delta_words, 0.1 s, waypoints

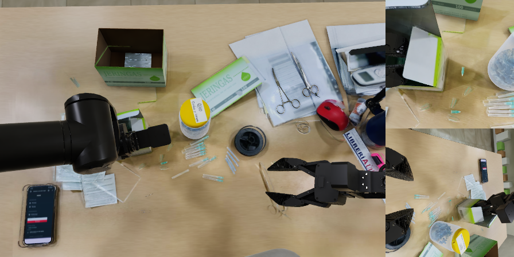R 182 787 70, -76 64 10, 13 0 99, 49. L -185 896 203, -4 95 31, 20 32 -93, 8. Camera 967, 0 97 24, 100 0 0

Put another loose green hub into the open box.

R right 1 tipaway 0 open 1 L up 40 near 10 tipright 1 close 1
